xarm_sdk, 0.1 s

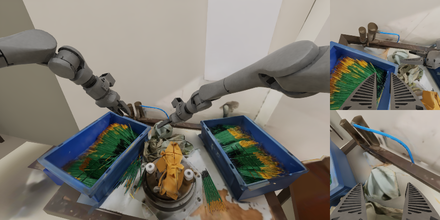R 560 7 96, 42 45 -79, 51 -84 -20, 116. L 458 226 252, 41 -31 -85, -20 -95 25, 35. Base. Camera -116 26 636, 85 -1 -53, 0 -100 2
right.set_servo_cartesian([560.5, 7.5, 96.2, -165.7, -35.5, 22.9])
right.set_gripper_position(821)
left.set_servo_cartesian([458.0, 226.2, 252.2, 163.6, -27.1, -4.4])
left.set_gripper_position(249)
base.move(0.0, 0.0, 0.0)

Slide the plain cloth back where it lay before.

right.set_servo_cartesian([574.1, 19.2, 81.0, -166.2, -36.4, 23.0])
right.set_gripper_position(829)
left.set_servo_cartesian([458.0, 226.2, 252.3, 163.7, -27.1, -4.4])
left.set_gripper_position(255)
base.move(-0.1, 0.0, 0.0)
